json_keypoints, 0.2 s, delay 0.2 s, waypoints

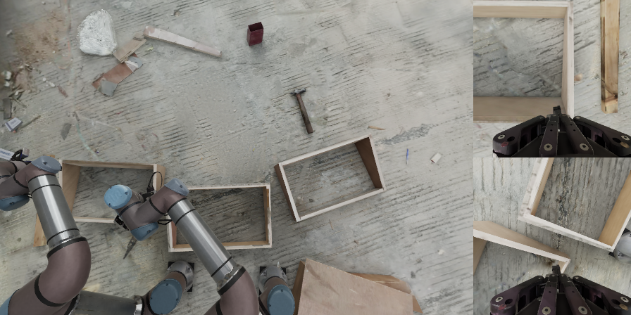R 348 378 184, -21 11 -97, -89 -43 14, 0. L 517 841 170, 17 1 -99, -1 100 1, 0. Camera 439 -37 1120, 18 1 -98, 5 -100 0
{"right": {"points": [372.9, 364.1, 300.0, 356.8, 382.1, 182.1, 338.7, 373.4, 184.9]}, "left": {"points": [496.3, 839.6, 288.2, 516.5, 851.0, 170.0, 516.6, 830.8, 169.8]}}

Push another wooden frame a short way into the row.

{"right": {"points": [454.9, 194.7, 316.5, 450.9, 207.0, 196.8, 431.0, 209.4, 199.4]}, "left": {"points": [495.6, 839.8, 287.2, 515.7, 851.2, 169.0, 515.8, 831.2, 168.8]}}
